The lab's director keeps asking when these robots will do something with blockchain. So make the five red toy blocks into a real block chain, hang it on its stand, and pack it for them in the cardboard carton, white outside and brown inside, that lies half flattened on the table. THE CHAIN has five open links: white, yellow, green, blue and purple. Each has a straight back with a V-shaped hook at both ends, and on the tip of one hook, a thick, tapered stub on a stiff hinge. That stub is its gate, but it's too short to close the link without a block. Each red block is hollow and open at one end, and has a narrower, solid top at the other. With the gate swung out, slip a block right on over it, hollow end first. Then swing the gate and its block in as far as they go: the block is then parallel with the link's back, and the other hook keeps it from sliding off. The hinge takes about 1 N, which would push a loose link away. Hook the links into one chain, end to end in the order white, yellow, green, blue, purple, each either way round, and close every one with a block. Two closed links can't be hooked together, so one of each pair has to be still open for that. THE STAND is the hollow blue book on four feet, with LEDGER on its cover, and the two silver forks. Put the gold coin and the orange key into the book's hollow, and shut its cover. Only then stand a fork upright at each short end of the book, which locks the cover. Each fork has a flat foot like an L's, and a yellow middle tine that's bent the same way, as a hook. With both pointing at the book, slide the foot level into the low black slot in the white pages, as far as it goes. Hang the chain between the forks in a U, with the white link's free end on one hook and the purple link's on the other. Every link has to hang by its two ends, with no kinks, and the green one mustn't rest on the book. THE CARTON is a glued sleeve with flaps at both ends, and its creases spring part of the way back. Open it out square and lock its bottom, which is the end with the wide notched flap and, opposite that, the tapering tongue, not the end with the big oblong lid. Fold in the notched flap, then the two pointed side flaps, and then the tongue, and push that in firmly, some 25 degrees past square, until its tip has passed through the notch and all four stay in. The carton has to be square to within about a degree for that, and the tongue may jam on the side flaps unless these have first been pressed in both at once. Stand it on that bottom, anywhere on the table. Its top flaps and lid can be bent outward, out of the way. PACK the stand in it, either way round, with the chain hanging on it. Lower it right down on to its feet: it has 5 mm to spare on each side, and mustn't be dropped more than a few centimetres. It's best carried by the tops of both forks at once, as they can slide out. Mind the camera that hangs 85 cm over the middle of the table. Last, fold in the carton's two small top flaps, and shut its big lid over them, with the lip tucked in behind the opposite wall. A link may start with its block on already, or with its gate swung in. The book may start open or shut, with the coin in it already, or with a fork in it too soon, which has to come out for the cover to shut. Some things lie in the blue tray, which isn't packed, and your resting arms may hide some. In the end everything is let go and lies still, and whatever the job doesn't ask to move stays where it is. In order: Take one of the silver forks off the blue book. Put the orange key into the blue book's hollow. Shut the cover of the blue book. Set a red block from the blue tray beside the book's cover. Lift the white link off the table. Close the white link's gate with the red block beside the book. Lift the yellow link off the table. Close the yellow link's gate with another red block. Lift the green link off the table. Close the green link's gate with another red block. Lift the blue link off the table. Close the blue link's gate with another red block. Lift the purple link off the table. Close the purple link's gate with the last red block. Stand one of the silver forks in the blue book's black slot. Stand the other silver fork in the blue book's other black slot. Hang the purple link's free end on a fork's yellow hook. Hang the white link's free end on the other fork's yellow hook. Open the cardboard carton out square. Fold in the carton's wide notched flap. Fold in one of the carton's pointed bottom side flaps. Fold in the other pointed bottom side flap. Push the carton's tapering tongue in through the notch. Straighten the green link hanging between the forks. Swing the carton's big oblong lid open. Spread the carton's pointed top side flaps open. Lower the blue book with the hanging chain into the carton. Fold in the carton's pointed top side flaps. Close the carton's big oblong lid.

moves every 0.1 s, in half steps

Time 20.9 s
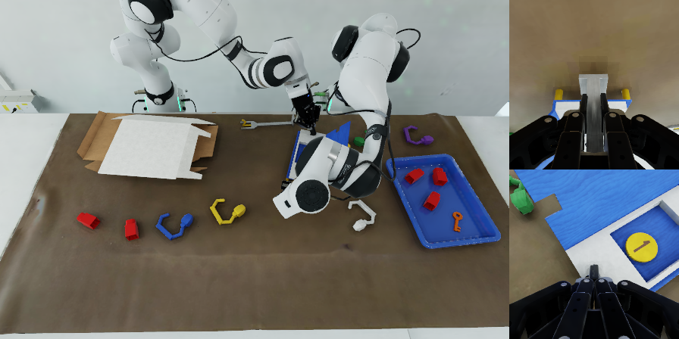C554 R562710443538582457424501435000e439599479 L543708384512582556403498525014e587628447

R504510498 L514484504498502494490
R504510498 L514484504498502494490
R504510498 L512486504498502494490
R504510498 L512484504
R504496498 L512460502
R504484498 L512434500
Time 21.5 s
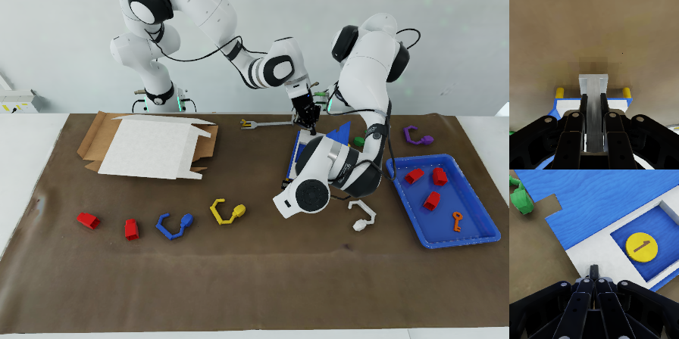C554 R562710443538582457424501435000e439599479 L543707384513582556403498525014e587627447

R502458500 L514412492494498496490
R500434502 L514400486490494496490
R490408508 L520418482482488498490
R478386510 L524438480478482498490
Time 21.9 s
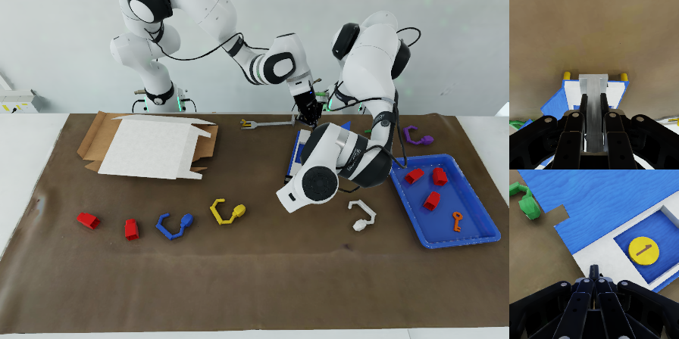C554 R564705444539582459424503435000e438597481 L544696380511584552403499522014e588625448

R466388510 L526460486478482498490
R442396504498502504540 L530480486476476500490
R420408502500506506540 L534492488472474502490
R418424498500504506540 L532496496476474504490
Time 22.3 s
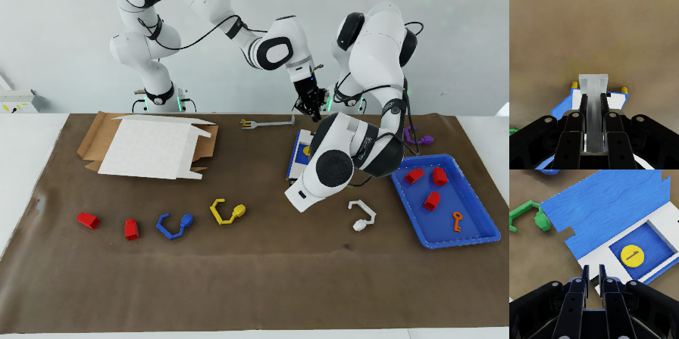C554 R561691444539583461423505436021e432592489 L546694373507591541401501513014e591619452

R404438488500506506534 L534494502476474504490
R394452478502508508521 L534492506476474502490
R390462474504508508509 L532494506476474502490
R386466468504510508500 L530494506476474502490
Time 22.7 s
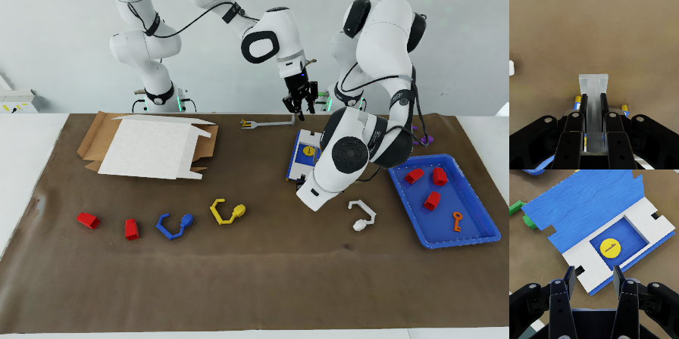C554 R550685441535587464421507439049e426587499 L549695369502596529400502502014e594611457

R386470464502510506500 L530494506474474500490
R384470460502512506500 L532496504474472500490
R408474472500508504500 L528494512480478500490
R410474474502508504500 L530494512480480498490
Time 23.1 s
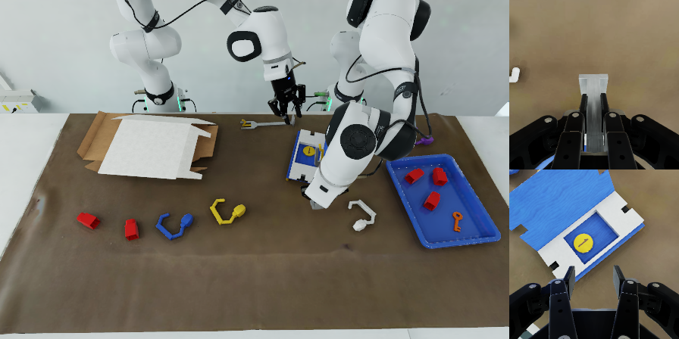C554 R538683434532589466418508444049e422585509 L551696365499598518400501491014e596606462

R408474480504508504500 L530494506478478498490
R398472476508510506500 L532494500474476496490
R416472486504508506500 L532494506480482496490
R416470486504508506500 L534494508480482494490
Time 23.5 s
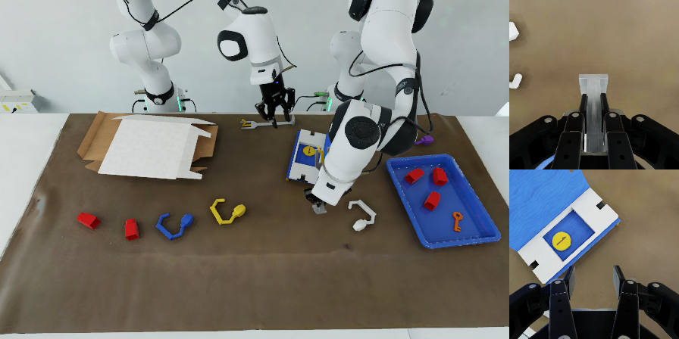C554 R527682428528591469415509448049e420584513 L553697362498600509402500481014e597603465

R412470488506508504500 L534494504476480492490
R402470484508508504500 L536494498472478492490
R420472492506506504500 L530492506478482492490
R420472492506506504500 L532492508480482492490
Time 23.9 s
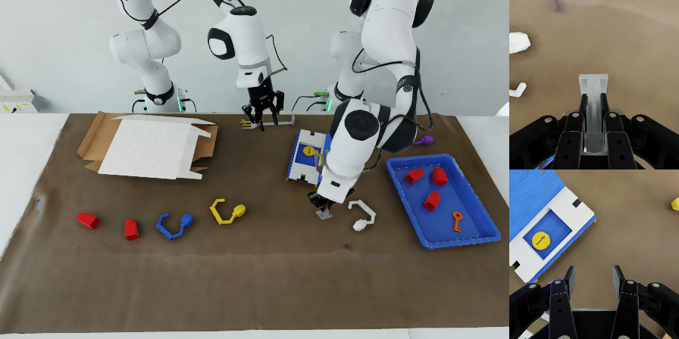C554 R516680423524593471412508453049e417584516 L556697358500600498404500472014e598600468

R418472494508508502500 L532492504478480490490
R406470488510508502500 L534492498474478488490
R424472494508506502500 L528492506480484490490
R424472494508506502500 L528492508480484490490
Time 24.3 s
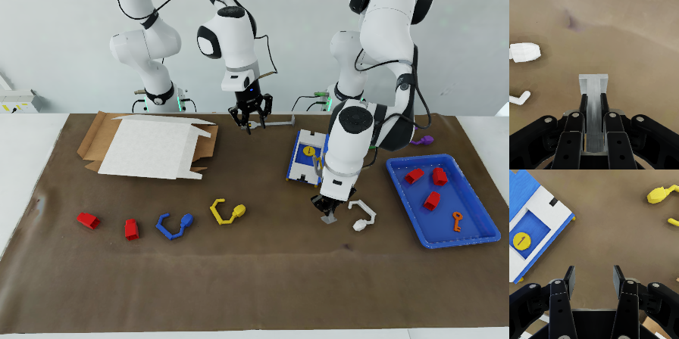C554 R506678418520595475409508458049e415583517 L558698355505599489407501464014e597599470

R422472494508506502500 L530492504476482490490
R412468488510508502500 L534492498474478488490
R430470492508504500500 L526492508480482492490
R428466490508506500500 L526490508480482492490
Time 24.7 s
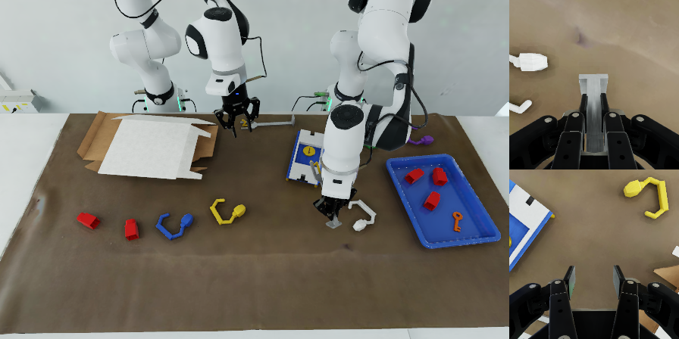C554 R495677413516596478407507463049e413583518 L561699352511597480411501455014e597599471

R428466488510506500500 L528490502478482490490
R418462482510508500500 L532490498474480488490
R438464488508504500500 L526490506480484492490
R438464488508504500500 L524492506480484490490
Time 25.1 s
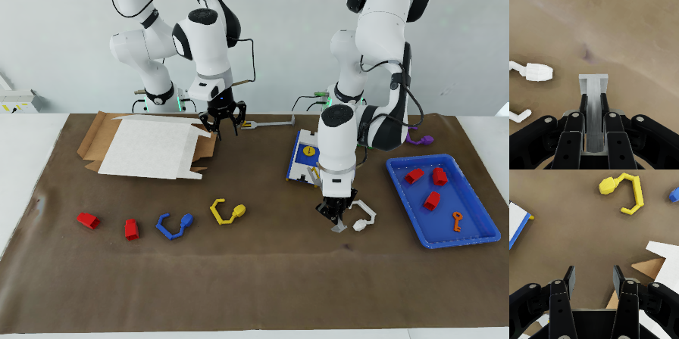C554 R484675409513597482405507469049e412583518 L564699349519594472415501447014e596599471

R436464488510506500500 L526492502480482488490
R424462480510506500500 L530492496478480486490
R440464486508504500500 L522494500482486490490
R438466484508504500500 L520500496482486490490
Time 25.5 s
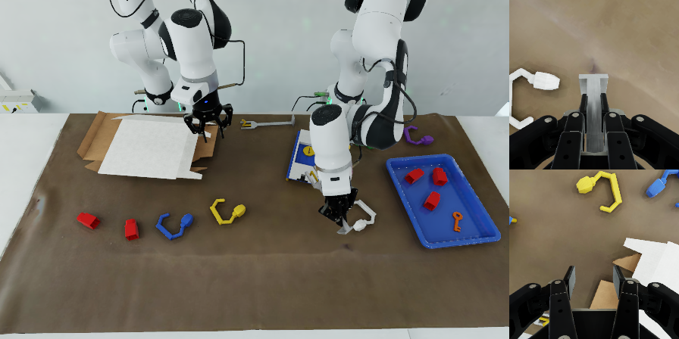C554 R473673404510598486403506475049e412583517 L567698347528590466420502440014e594599471

R436468482508504502500 L522504492482482488490
R424466476510506504500 L526506486480480486490
R442470480508502502500 L518508490484484488490
R438472474508502504500 L520506486484484486490
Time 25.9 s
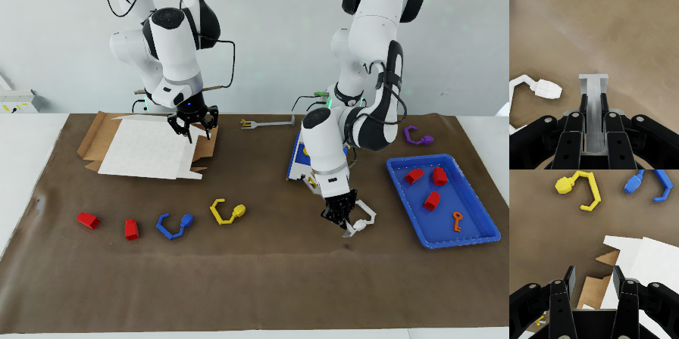C554 R463670401508599489402506480049e411583516 L569699345536585461426501433014e592600471

R436474470508504506500 L522502482484482484490
R424474464510506506500 L526500476480478482490
R444478470508502504500 L520500482486484484490
R442478468508502504500 L520500478484482482490
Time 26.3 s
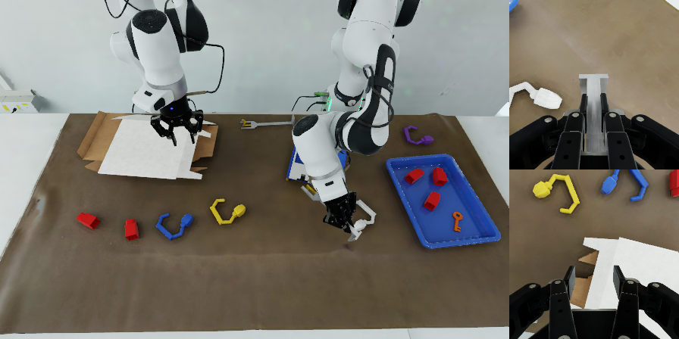C554 R453669396505600493401504486049e411583513 L572700342545579458432500427014e589602469

R438476468510502506500 L522500476484480480490
R434474468510504506500 L526498472482478478490
R428472464510506506500 L528502466480474474490
R426472462510506504500 L532502460478470468490
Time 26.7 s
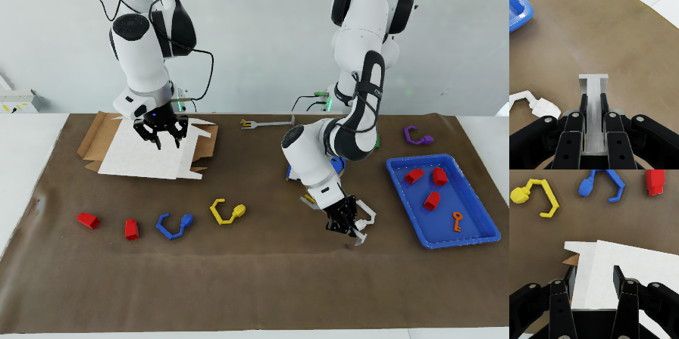C554 R442667391501600497400500491049e411583508 L575700339557570458441501420014e585607465

R450476474508502502500 L532508456476468466490
R474480486506498500500 L528514454476470466490
R494482496504494500500 L522528460480476472490
R502482502502492500500 L518534468486484480490
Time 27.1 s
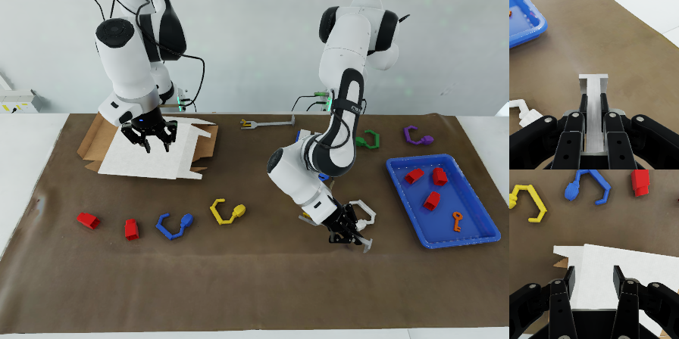C554 R437666388500600500400500494049e410583504 L578703334572558462453501412014e577617460

R502482506500492500500 L516530476490488486490
R502482506500492500500 L516524484492492490490
R502482506500492500500 L514514492494496492490
R504482506500492500500 L512510496496498494490
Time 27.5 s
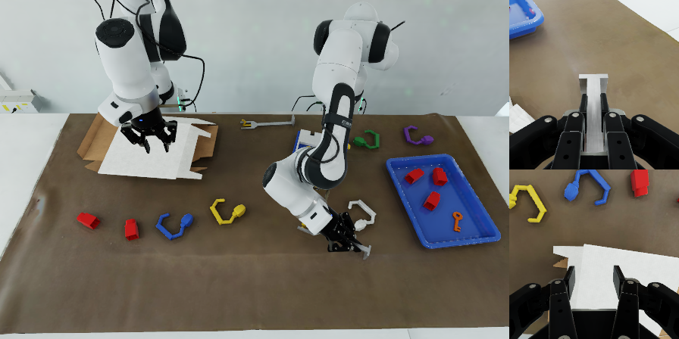C554 R437666388500600500400500494049e410584504 L579709332575554463455500410014e574623456

R504482506500492500500 L512508500496498494490
R504482506500492500500 L512506500496498494490
R504484508500492500500 L512508500496498494490
R504484508500492500500 L510510498496498494490
